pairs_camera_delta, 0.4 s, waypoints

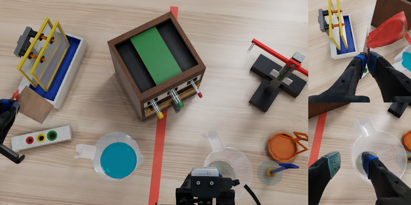R 94 132 701, 10 -56 82, 99 -1 -12, 28. L -228 5 620, 41 -44 79, 85 50 -16, 1. Camera 818, 0 -29 -96

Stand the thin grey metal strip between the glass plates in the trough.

R: position x=+3 y=+0 z=+1 rotation rx=+0.2 ry=+0.7 rz=-0.6 grip=-1 | L: position x=-27 y=-16 z=+15 rotation rx=-2.9 ry=-4.4 rz=-8.1 grip=-1
